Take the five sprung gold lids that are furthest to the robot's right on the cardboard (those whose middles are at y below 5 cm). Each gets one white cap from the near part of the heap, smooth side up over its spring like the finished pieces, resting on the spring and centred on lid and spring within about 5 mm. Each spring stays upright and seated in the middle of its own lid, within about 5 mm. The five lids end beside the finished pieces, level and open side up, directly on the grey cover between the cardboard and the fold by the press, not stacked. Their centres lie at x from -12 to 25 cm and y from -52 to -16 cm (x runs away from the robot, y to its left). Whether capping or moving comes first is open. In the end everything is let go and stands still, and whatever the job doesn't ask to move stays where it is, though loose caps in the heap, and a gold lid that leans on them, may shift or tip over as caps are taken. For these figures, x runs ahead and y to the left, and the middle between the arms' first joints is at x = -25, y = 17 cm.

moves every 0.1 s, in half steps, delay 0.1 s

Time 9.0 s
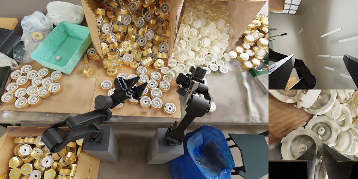C561 R587727398500572569547439564008 L513648346579449534452414483078

hold
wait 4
R500490498
R500476500
R492448499500502504500
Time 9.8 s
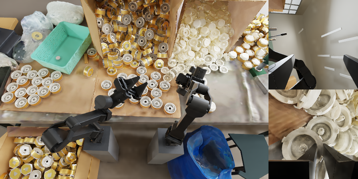C561 R586726398500572570547439564007 L513648346579449534452414483078

R486424499501504508500
R468410501501514524500
R453410503500524538500
R429414504498534556500
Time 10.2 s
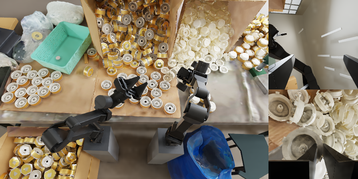C561 R583711399497572570557444560007 L513648346579449534452414483078

R417420501497540566500
R410424492495544570500
R411422486490544571500
R410422478486544571500
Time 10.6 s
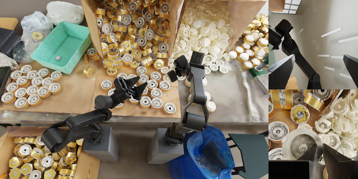C561 R566694399486571569589479540007 L513648346579449534452414483078

R411424470484544571500
R414428459480544570500
R417428451478544570500
R422430441474544570500
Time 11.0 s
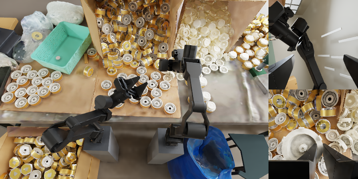C561 R549679392475570566596527508007 L513648346579449534452414483078

R422430437473544567500
R429434428469544567500
R434438421467544567500
R443440411463544564500
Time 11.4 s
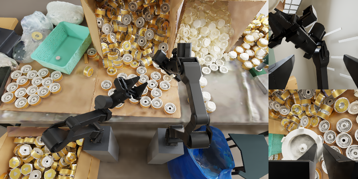C561 R534665379463569562571564470007 L513648346579449534452414483078

R448442408459542562500
R456448403455542560500
R463452397455542560500
R475462411460538550500
